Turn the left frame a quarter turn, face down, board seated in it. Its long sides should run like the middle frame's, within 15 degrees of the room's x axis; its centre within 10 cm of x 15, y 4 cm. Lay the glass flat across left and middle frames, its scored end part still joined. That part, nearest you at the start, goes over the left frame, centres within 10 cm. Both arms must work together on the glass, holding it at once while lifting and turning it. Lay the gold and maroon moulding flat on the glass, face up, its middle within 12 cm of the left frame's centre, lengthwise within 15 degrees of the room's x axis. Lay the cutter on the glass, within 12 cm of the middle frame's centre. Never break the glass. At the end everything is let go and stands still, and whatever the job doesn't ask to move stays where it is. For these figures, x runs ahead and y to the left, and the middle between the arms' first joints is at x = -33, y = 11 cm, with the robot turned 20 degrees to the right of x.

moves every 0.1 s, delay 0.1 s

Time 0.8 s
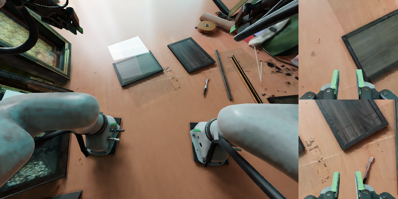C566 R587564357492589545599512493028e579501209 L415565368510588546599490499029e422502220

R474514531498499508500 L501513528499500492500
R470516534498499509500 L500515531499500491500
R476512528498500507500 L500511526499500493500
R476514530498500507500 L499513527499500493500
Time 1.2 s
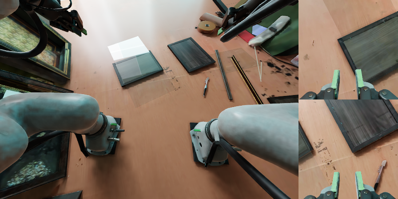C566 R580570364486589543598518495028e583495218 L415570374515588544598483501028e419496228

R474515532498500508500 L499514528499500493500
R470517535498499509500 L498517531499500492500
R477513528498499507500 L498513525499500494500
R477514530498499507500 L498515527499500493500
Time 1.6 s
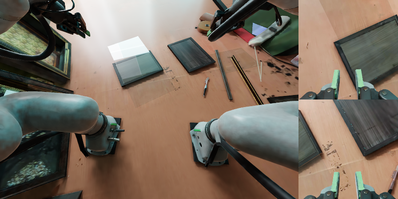C566 R573576371479589540597525494028e585490230 L415576380521588543597476502028e415492237

R476515532498498507500 L498516528499500493500
R472517536498498508500 L498519530499500491500
R479513530499498506500 L498514525499500494500
R478515532499498506500 L497516526499500494500
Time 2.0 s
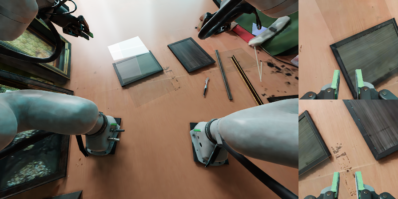C566 R565581377473589537595532494028e587486242 L414581385527587542595468504028e412489247

R476517533499497507500 L497517527499499493500
R472519536499497508500 L497520529499499492500
R479514530499498505500 L497516524499499494500
R479516532499498505500 L496517525499499494500
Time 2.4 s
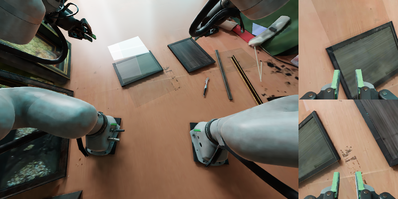C566 R558587384465587534592539494028e586484254 L414587390534585540592461506028e410487257

R477516534499498506500 L496519526499499493500
R473519538499498507500 L496522528499499492500
R480515531500498505500 L496517523499500495500
R478516532499498505500 L497519522499500495500
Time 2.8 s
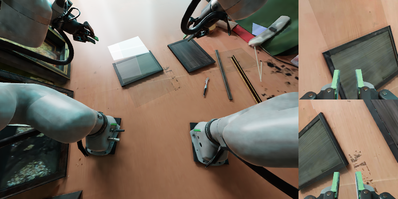C566 R551592391460586532589544494028e582484266 L413594395539583540588454509028e410485268

R475517533499497506500 L498520522499500493500
R471519536499497507500 L498523523498500490500
R478514529499497506500 L498518519498500493500
R477516531499497506500 L497520520498500494500
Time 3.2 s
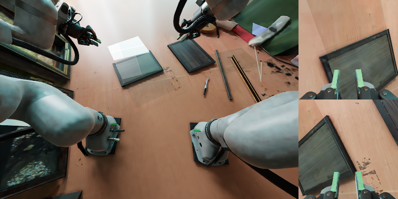C566 R544598398454584530587549494028e577486278 L413600399545580539584447512028e413485279

R474517532498497507500 L498521521498500493500
R470518535498497508500 L498525521498500491500
R476514529499497506500 L497520518499500494500
R474516531499497506500 L496523518499500494500
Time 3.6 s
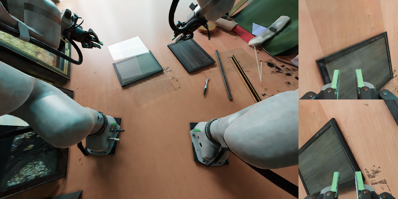C566 R538604405449581527584555494028e571489288 L413607402552577538579440515028e420487292

R472517532499497507500 L496524517499500492500
R468519535499497509500 L495527517498499490500
R476515529499498507500 L494522514499500493500
R477517531499498507500 L495524514499500493500
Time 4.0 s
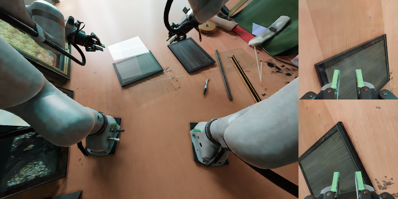C566 R530609412444579525580559494028e566494298 L413614405557573537573434518028e427491304

R475517533499497508500 L498525514499500491500
R471518536499497509500 L499528514499499489500
R478514530499498507500 L498522512499499492500
R477516531499498508500 L498524511499499492500
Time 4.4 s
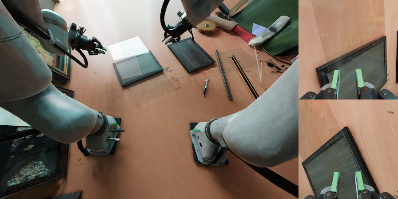C566 R523615419439576522577564493028e562501307 L412621407563569536567428521028e429497315

R474516533499498509500 L500524511499499491500
R470517536499497510500 L501527510499499489500
R477513530500497508500 L499521509500500491500
R476515532500498508500 L498521508500500492500
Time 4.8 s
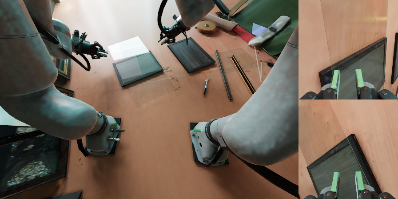C566 R516621426434572519573568493028e560508315 L412629408568564536560424524028e429503323

R473516533499498509500 L499520509501500493500
R469518536499498510500 L500521509501499492500
R476514530499498508500 L501516508501500494500
R476515532498499508500 L500515507501500495500
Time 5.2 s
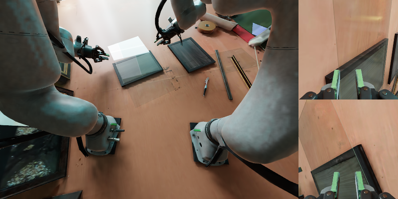C566 R509627433429568517568573493028e558517323 L412636408571561536555421527028e427508330

R473515534497499509500 L500514508502501497500
R469516537497499511500 L501514508502501497500
R476513530498499509500 L501510507502501497500
R477518530498500508500 L501510507503500498500
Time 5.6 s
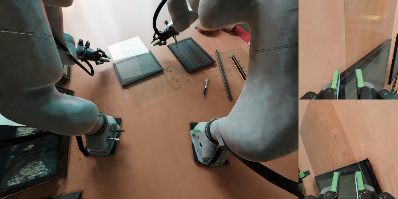C566 R502632440425564514564577493028e558528329 L412641408572560535553420527028e426512333

R478520529498500508500 L500510507503500498500
R480516526498500508500 L500508507503500498500
R485518520498500506500 L500507507503501498500
R491517515499500505500 L500506507503501498500
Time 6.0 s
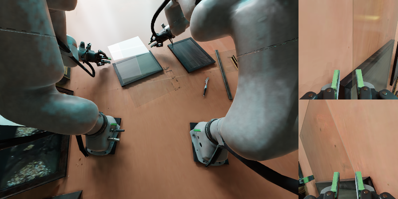C566 R497639445422561513560579492028e557540334 L412644408572559535553420528028e426515335

R494515512499500504500 L501504507503501498500
R496511509499500504500 L501504507502500498500
R496508508500500504500 L501503506502500498500
R496503507500500504500 L501502506503500498500
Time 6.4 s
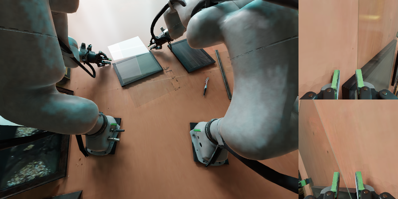C566 R496646447421560512559580492028e557547337 L412646408573559535553419527028e425516336

R496502506500500503500 L501504506503500498500
R497503505500500503500 L501506506
R498503504 L501506505
R498506503 L501509505
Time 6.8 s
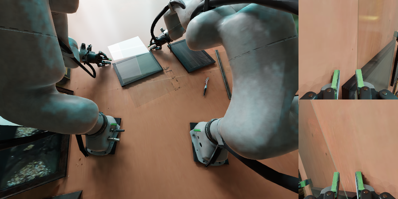C566 R496647448420559512559581492028e558549337 L412646408573558536552419527028e425517337

R498509502 L501511505
R498510502 L501511505
R499510502 L501511505
R499510501 L501511505
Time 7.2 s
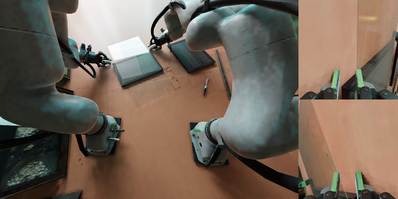C566 R495647449420558512558581492028e558550337 L412646408573557536551418526028e424517337

R499510501 L501511505
R499510501 L501511505
R499510501 L501511505
R499510500 L501511504
R499510500 L501511504
R499510500 L501511504
R499501500 L500502504
R499491500 L500493504
R491491500499498501500 L508493508501501501500
R482491499499497501500 L515493512501502501500
R474492499499495500500 L522493515
R470495498499493500500 L526494517
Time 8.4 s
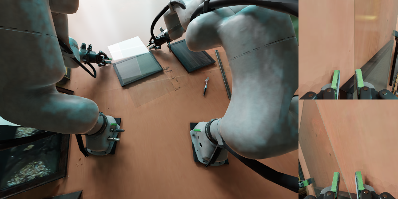C566 R493646449419557512557582493028e558551338 L414646410574557536551418525028e425517337

R470500499499494500500 L525496518
R473503500499496500500 L523497518499499500500
R480504501 L516497515
R484503501 L510498512
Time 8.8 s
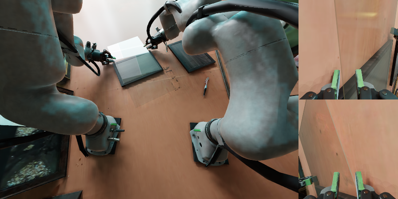C566 R486646448418557508557582495028e556554338 L421646413575557534552418523028e427517337

R489501501 L505498509
R492500502 L503498508
R495499501499499500472 L503499508500498500472
R495499501499499500472 L502499508500498500472
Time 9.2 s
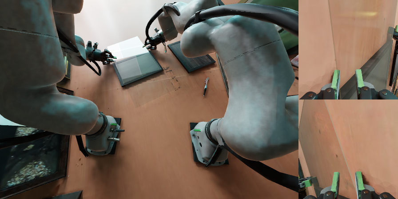C566 R484647448418557507557582495027e555557338 L422647413575557534552418523026e428517337

R496498501499499500474 L503498507500498500475
R494495501499499501484 L504494508500498499484
R494491500499499500484 L504491508500498499484
R493488500499499500484 L505488508500498499484
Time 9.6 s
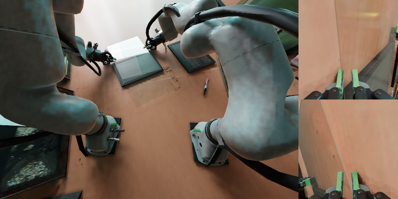C566 R485648448419558507558582496016e555557338 L421648413574558534553419524017e428517337

R492484499 L505484509
R491480499 L505479510500499499490
R490478500499501500490 L502478513500500499490
R489477500 L500477515500501499490
R486478501499503500490 L496477519500503498490
R483479500498505501490 L492478522499504498490
R481480500498506501490 L488480524499505498490
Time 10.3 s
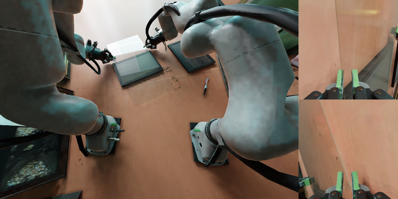C566 R484646450419558509558582496017e555557338 L420645416574559533555419522017e427518337

R480482500498507500490 L487484526499506497490
R481484499497508500490 L488487526498507496490
R483485498497508500490 L490489525498507496490
R485486497497507500490 L494490521498506496490
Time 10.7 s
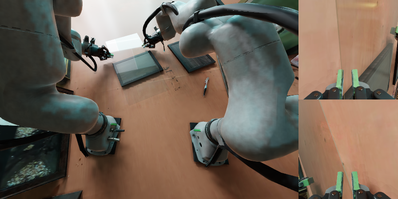C566 R481645452419557514557582493017e553557337 L415643421575560530557420519017e424520339

R487486496497506501490 L496490519498505496490
R488486496497505501490 L498490516498504496490
R488485495497505501490 L499489515498504496490
R487485495497504501490 L499489514498503496490
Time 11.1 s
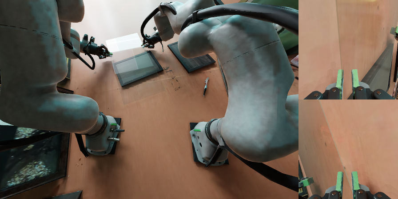C566 R480646452420558518557582491017e552556337 L412644425576559526557420517017e422525342

R487486495497504501490 L498490513498503496490
R487488495497504501490 L498491513498503497490
R487488494497504501490 L499491512498503497490
R488488494497503502490 L500490510498502497490
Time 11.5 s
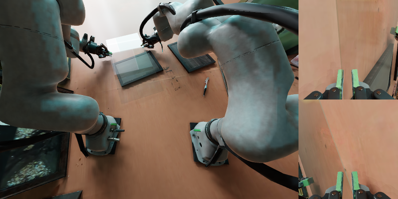C566 R479646453421558519557581489017e551556336 L411644427577559524557419515017e420527343

R489487494497502502490 L502490508498502497490
R489486494497502502490 L502489507499501497490
R489486494498502502490 L503489506499501497490
R489486494498502502490 L502489505499501497490
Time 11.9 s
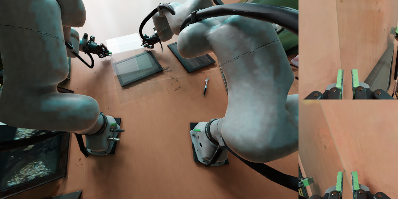C566 R479646453421558520557581488017e551556336 L410645428577559523557419515017e420529344

R489487493498501502490 L503489505499500497490
R490488493 L504491503499500497490
R491489493 L505494502
R491490493 L506496501
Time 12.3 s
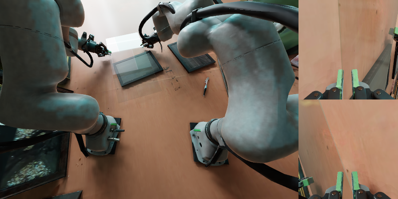C566 R478645453421558521556582488017e551555336 L410643429578558522556419515016e418529344

R492491493 L506497501
R492492493 L507497501
R491492493 L506497501
R491492493 L506497501
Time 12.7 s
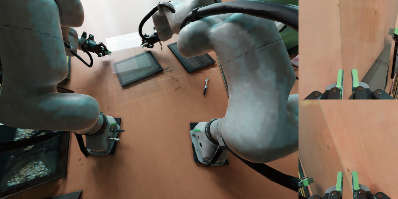C566 R478645453421558521556582487017e551555336 L410643429578558522556419516016e418529344

R493497495 L505504500
R494502496 L503511500
R496506498 L502514500
R497509500 L501515500
R497507501 L501510501501500500514
R496504502 L501505501501500500510
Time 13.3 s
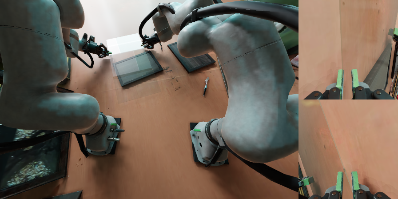C566 R479647452421558521557581486017e551555336 L410645429579557521555418516016e417531344

R496501503 L498500501501500501510
R496498504 L495498500
R496498504 L489496498
R497498503 L485495495
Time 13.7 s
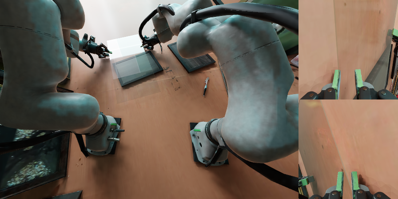C566 R478648452421558520557581486016e551556336 L410646430579557521555418517026e417531345

R499499502 L480490493
R502500502 L477486491
R504501502 L475475487
R505501502 L476466484
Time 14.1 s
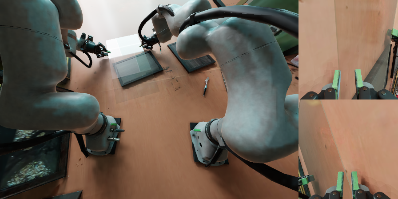C566 R476647452420557520555582487016e551558336 L406644429579557522555418517026e415531344

R505500501 L487467471
R505499502500501499486 L497474458501499501500
R505499502500501499486 L505486451
R505499502500501499486 L511496443501498501500
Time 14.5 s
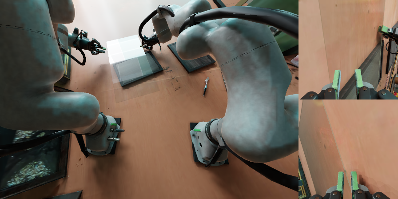C566 R476648452420557519555582486015e551558336 L402634426580556522554417517026e413525340

R504499502 L514503438502498503500
R504499501 L515506435502498504500
R503499500 L511507448502498505500
R502500500 L512506448503498505500
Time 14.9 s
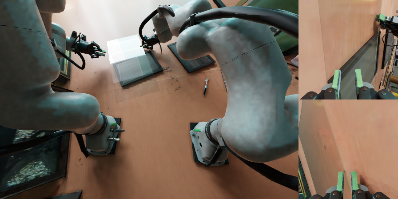C566 R477648453420557520555582486015e551558336 L405632413581554523551416519026e415516335

L512506445503499505500
L513507439503499505500
L509506449503499505500
L510505448503499506500
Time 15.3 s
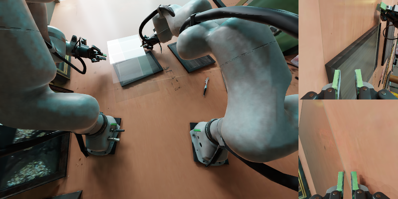C566 R477648453420557520555582486015e551558337 L409632403581554524550416520026e416510330

L511505445503499506500
L513506439502499506500
L511506449503499505500
L512505447503499505500
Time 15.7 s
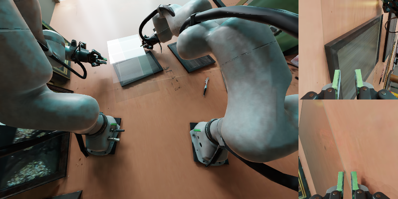C566 R477647453420557520555582486015e551558336 L412632392580555526551416521026e417504324

L513506445503499505500
L514507439503499505500
L512506449503499505500
L512509448503499505500
